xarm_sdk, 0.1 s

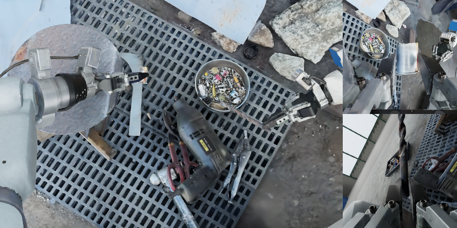R 320 -116 232, 7 97 -23, 56 -23 -80, 10. L 534 95 353, -6 -85 -52, -57 -40 72, 27. Camera 167 228 1373, 24 -14 -96, -50 -87 0
right.set_servo_cartesian([320.2, -115.8, 232.2, -106.2, -33.8, 5.4])
right.set_gripper_position(85)
left.set_servo_cartesian([533.9, 95.2, 353.1, 125.7, -27.6, -22.3])
left.set_gripper_position(228)

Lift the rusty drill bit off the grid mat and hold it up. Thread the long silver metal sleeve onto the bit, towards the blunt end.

right.set_servo_cartesian([309.0, -97.2, 249.3, -100.5, -28.3, -2.6])
right.set_gripper_position(0)
left.set_servo_cartesian([516.4, 70.5, 349.8, 119.5, -23.7, -13.7])
left.set_gripper_position(0)
